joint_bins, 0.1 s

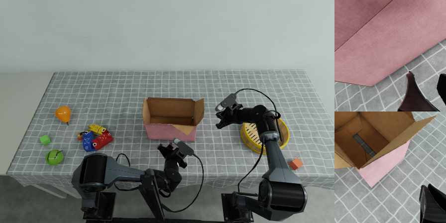R joints -5 77 -62 37 54 -65, 327 -217 216, 53 44 -72, 68 -73 6, 0. L joints -84 102 -61 65 65 -81, 214 -19 117, 80 -2 -60, -39 -77 -50, 30. Camera -154 -21 939, 57 3 -82, 2 -100 -2

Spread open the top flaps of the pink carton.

146 132 115 109 125 148 0 130 118 128 123 128 151 165
